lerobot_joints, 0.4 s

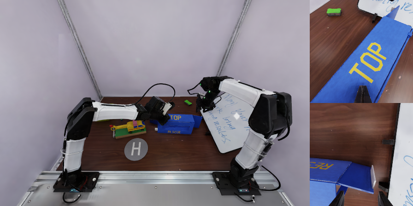R joints 14 101 92 -70 -3 14, 354 -306 159, 17 10 -98, 1 -100 -10, 47. L joints -57 117 89 -10 1 1, 310 -85 137, 41 -66 -63, -85 -52 0, 0. Camera -171 0 651, 78 1 -63, 0 -100 -1
{"right_j1.pos": 13.7, "right_j2.pos": 101.1, "right_j3.pos": 91.9, "right_j4.pos": -70.4, "right_j5.pos": -3.3, "right_j6.pos": 13.5, "right_grip.pos": 50, "left_j1.pos": -57.1, "left_j2.pos": 117.4, "left_j3.pos": 89.0, "left_j4.pos": -10.2, "left_j5.pos": 1.2, "left_j6.pos": 1.3, "left_grip.pos": 0}

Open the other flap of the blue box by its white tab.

{"right_j1.pos": 12.1, "right_j2.pos": 93.8, "right_j3.pos": 83.0, "right_j4.pos": -58.3, "right_j5.pos": -17.9, "right_j6.pos": -4.8, "right_grip.pos": 80, "left_j1.pos": -54.5, "left_j2.pos": 121.9, "left_j3.pos": 93.4, "left_j4.pos": -12.7, "left_j5.pos": 3.4, "left_j6.pos": 3.5, "left_grip.pos": 0}
